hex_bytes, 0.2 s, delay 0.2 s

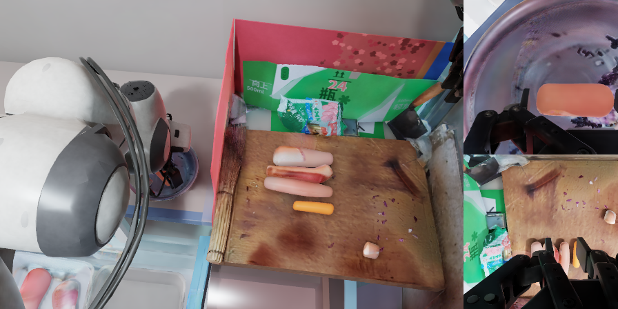R 395 494 436, 0 100 0, -11 0 -99, 30. L -183 864 460, -1 100 -1, -67 0 74, 87. Camera 882, 0 85 52, 100 0 0

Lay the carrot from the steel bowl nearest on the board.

800800800800800800A6E7FB80280080080080074D
